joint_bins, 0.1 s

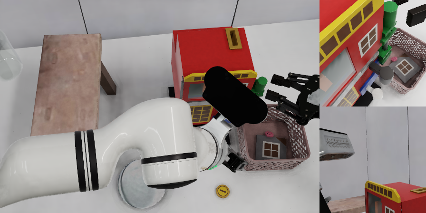R joints 25 80 -157 -45 27 -71 36, 409 -157 280, 53 85 -7, 85 -53 -1, 28. L joints -70 -100 144 91 -47 -59 -39, 345 -67 193, 31 -39 -87, -79 -61 -1, 43. Camera 109 81 834, 46 -6 -88, -12 -99 0

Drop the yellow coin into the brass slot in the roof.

126 121 128 120 128 128 128 124 131 124 135 119 128 139 141 184
